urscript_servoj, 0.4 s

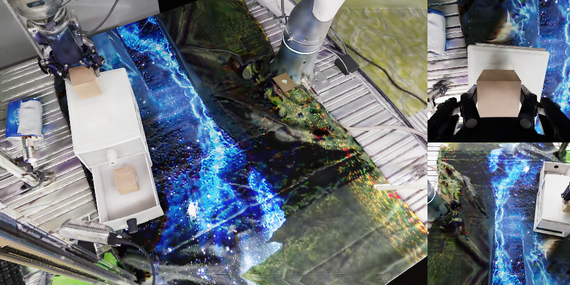R joints 1 -23 3 89 -5 22 102, 653 -89 264, -1 -5 -100, -99 12 0, 59. Camera 614 504 895, -24 -39 -89, -88 47 3
servoj([0.0112, -0.4095, 0.0588, 1.5504, -0.0829, 0.3775, 1.7759])
rq_move(95)

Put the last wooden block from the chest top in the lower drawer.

servoj([0.0118, -0.4067, 0.0603, 1.5487, -0.0820, 0.3780, 1.7742])
rq_move(204)
